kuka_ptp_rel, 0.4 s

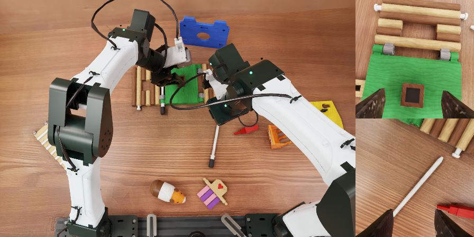R joints 27 98 75 -60 -3 3, 295 -87 118, 11 14 -98, 42 -90 -8, 40. L joints -15 129 100 -46 38 66, 441 28 81, 5 -63 -78, -100 -8 0, 56. Camera 50 10 786, 33 3 -94, -1 -100 -4

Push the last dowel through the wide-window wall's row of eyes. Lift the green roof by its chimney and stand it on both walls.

R: PTP_REL {A1 19.66, A2 -12.79, A3 -20.99, A4 7.36, A5 13.87, A6 38.86}
R: GRIP(36.0)
L: PTP_REL {A1 0.03, A2 0.49, A3 -1.45, A4 2.12, A5 0.01, A6 -0.41}
L: GRIP(56.2)
